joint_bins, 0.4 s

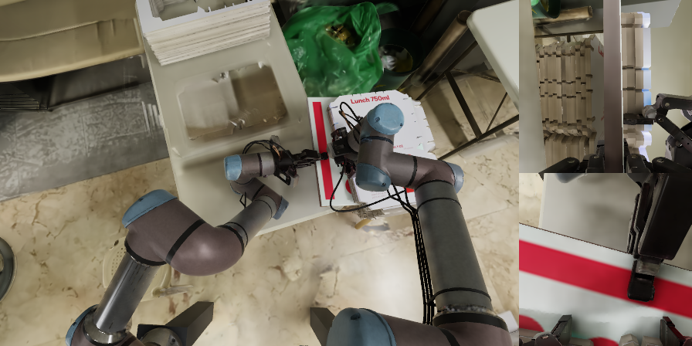R joints 80 -67 95 -116 -82 60, 624 -243 121, 0 13 -99, 94 35 4, 88. L joints 55 -30 86 -222 -132 100, 631 -196 118, 20 -96 -18, 3 -18 98, 17. Camera 325 -28 1036, 26 4 -96, 4 -100 -3

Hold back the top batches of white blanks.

121 130 127 128 128 122 255 128 128 128 128 128 128 0
